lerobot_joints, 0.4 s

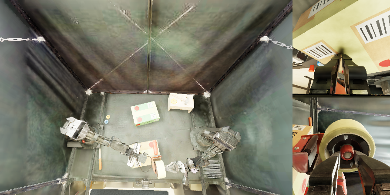R joints 54 6 57 45 -75 -117, -220 -120 193, -19 98 6, -12 -9 99, 23. L joints -20 6 27 -1 26 1, -156 43 99, -18 -49 -86, 94 -35 0, 0. Camera -175 8 1137, 44 0 -90, 2 -100 1
{"right_j1.pos": 53.8, "right_j2.pos": 5.8, "right_j3.pos": 57.0, "right_j4.pos": 45.2, "right_j5.pos": -75.0, "right_j6.pos": -116.9, "right_grip.pos": 42, "left_j1.pos": -20.3, "left_j2.pos": 5.5, "left_j3.pos": 26.5, "left_j4.pos": -0.8, "left_j5.pos": 25.7, "left_j6.pos": 0.8, "left_grip.pos": 0}

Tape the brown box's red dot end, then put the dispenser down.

{"right_j1.pos": 53.4, "right_j2.pos": 6.9, "right_j3.pos": 57.3, "right_j4.pos": 44.5, "right_j5.pos": -76.2, "right_j6.pos": -115.5, "right_grip.pos": 0, "left_j1.pos": -20.3, "left_j2.pos": 6.0, "left_j3.pos": 26.7, "left_j4.pos": -0.1, "left_j5.pos": 26.3, "left_j6.pos": 0.0, "left_grip.pos": 0}
